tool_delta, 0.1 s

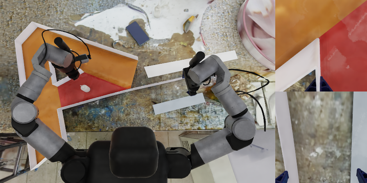R 303 963 221, 8 100 2, 23 0 -97, 81. L -313 1011 289, 6 100 1, 49 -2 -87, 3. Camera 1068, 4 98 18, 100 -4 0

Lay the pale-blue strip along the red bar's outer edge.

R491520505499498499501 L500500500500500500497
